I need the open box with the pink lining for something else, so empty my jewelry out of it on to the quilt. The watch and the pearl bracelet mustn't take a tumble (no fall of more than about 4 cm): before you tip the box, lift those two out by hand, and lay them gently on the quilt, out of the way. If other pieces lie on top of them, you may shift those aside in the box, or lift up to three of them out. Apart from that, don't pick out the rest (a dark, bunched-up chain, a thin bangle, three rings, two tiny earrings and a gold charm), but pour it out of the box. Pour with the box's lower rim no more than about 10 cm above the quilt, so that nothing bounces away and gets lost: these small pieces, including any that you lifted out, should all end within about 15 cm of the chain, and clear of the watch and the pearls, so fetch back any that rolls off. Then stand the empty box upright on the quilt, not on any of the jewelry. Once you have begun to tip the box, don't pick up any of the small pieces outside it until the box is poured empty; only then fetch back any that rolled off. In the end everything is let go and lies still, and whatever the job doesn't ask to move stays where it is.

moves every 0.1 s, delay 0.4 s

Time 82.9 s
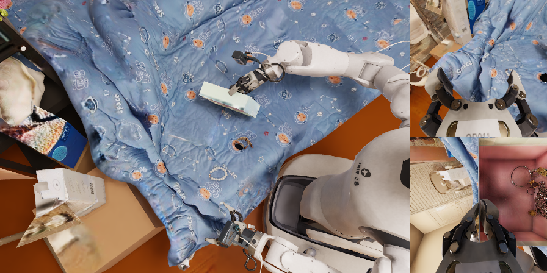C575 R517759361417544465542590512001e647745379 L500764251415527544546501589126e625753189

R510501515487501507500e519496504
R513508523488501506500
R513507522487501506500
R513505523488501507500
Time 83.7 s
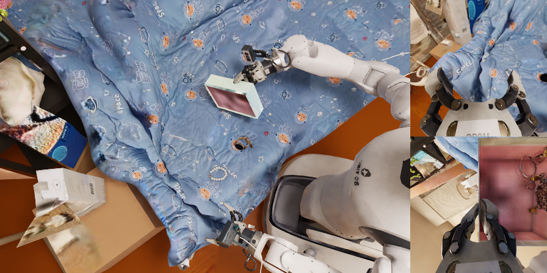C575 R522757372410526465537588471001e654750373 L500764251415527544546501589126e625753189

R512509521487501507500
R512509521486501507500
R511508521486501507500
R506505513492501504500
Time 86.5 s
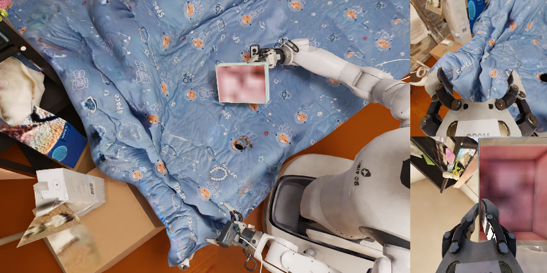C575 R536763395410476465511567427001e650754369 L500764251415527544546501589126e625753189

R494496482516493507500
R494498482517493507500
R494499482517493507500
R494501482517493506500
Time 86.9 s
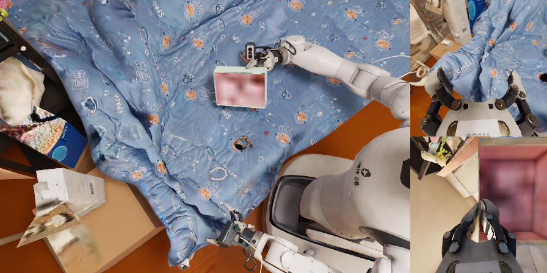C575 R533759386416477450509584446001e645752372 L500764251415527544546501589126e625753189

R494502483516493506500
R494503483516493507500
R494504482516494507500e491490509
R494500481516494507500e495489510
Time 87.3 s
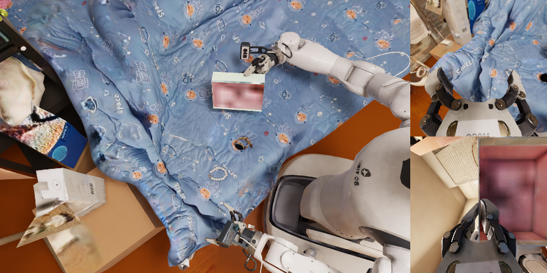C575 R531759378425482437504595469001e640749374 L500764251415527544546501589126e625753189

R496498481517493506500
R495494481517493507500
R495491482517493507500
R495492483517493507500
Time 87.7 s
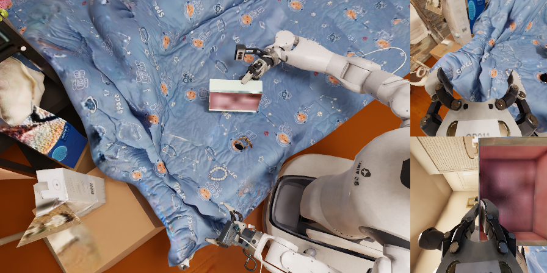C575 R529760370432491427496600491001e636747376 L500764251415527544546501589126e625753189

R495494483517493508500e495486511
R495497483517493508500e495486511
R496500483518492507500
R496502483517493507500
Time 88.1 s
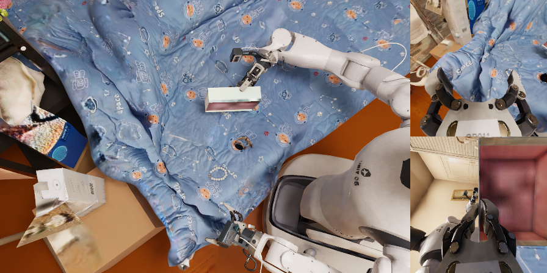C575 R528759362440503420486598514001e634744378 L500764251415527544546501589126e625753189

R495502484516493507500
R495506484517493507500
R494507484517493508500e494490505
R495509483516493508500e494491505
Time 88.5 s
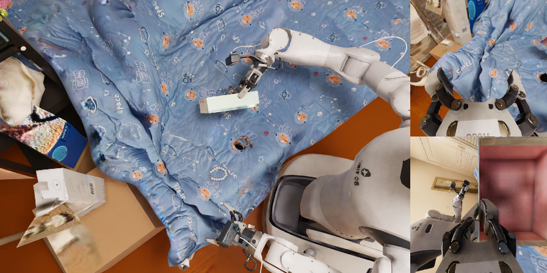C575 R526759356447516417475591533001e632740381 L500764251415527544546501589126e625753189

R496513485517493507500
R495515485517493507500
R494515485516493507500
R495517485516493507500
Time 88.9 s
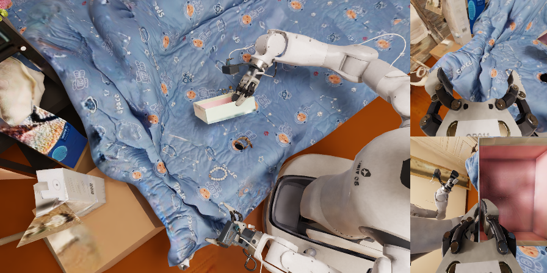C575 R524762349453532418461576552001e630737382 L500764251415527544546501589126e625753189

R494519485516493507500
R494521485516492507500
R494522486516492507500
R494524487516493508500
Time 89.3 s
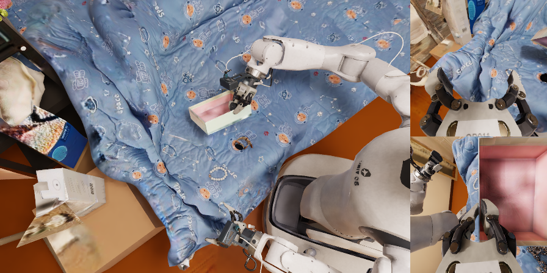C575 R522769343457548423449557564001e627737382 L500764251415527544546501589126e625753189

R494526486516493508500
R495529486516493507500
R496528486514493506500
R498518490509495503500
